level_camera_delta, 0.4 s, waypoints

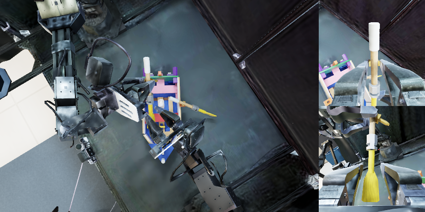R -20 562 35, -62 10 78, 72 46 52, 32. L -31 496 108, 68 45 57, 73 -52 -45, 15. Camera 863, 0 100 9, 100 0 0

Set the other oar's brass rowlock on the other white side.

R578435379538500523501 L478590484505538539485
